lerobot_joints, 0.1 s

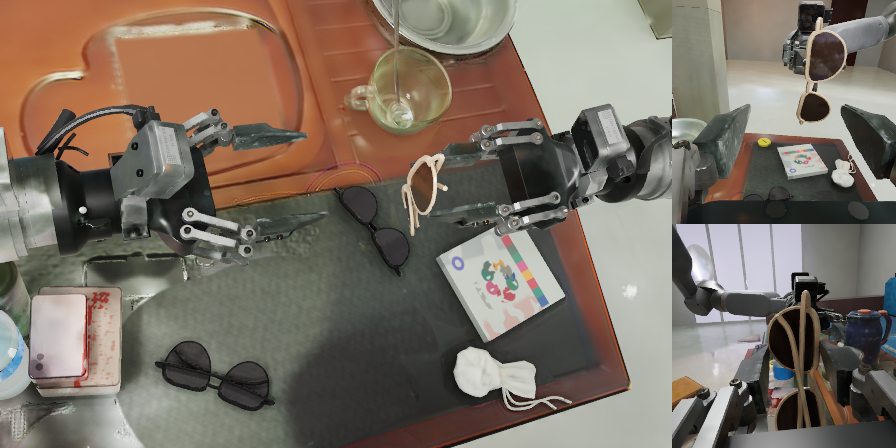R joints -38 38 -13 89 55 18 -72, 361 -39 341, -15 99 2, 99 15 6, 42. L joints 61 -51 -16 -98 -39 -3 67, 379 56 320, 15 -99 -1, -99 -15 5, 69. Camera 154 207 857, 31 -29 -91, -10 -96 27
{"right_j1.pos": -37.6, "right_j2.pos": 38.1, "right_j3.pos": -13.1, "right_j4.pos": 88.6, "right_j5.pos": 54.9, "right_j6.pos": 18.0, "right_j7.pos": -72.3, "right_grip.pos": 47, "left_j1.pos": 61.0, "left_j2.pos": -50.6, "left_j3.pos": -16.3, "left_j4.pos": -97.8, "left_j5.pos": -39.1, "left_j6.pos": -2.7, "left_j7.pos": 66.9, "left_grip.pos": 78}

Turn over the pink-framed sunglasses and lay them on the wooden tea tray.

{"right_j1.pos": -39.6, "right_j2.pos": 40.7, "right_j3.pos": -11.3, "right_j4.pos": 87.8, "right_j5.pos": 61.9, "right_j6.pos": 18.6, "right_j7.pos": -71.3, "right_grip.pos": 0, "left_j1.pos": 53.6, "left_j2.pos": -53.0, "left_j3.pos": -12.0, "left_j4.pos": -92.1, "left_j5.pos": -39.4, "left_j6.pos": -3.0, "left_j7.pos": 73.8, "left_grip.pos": 76}
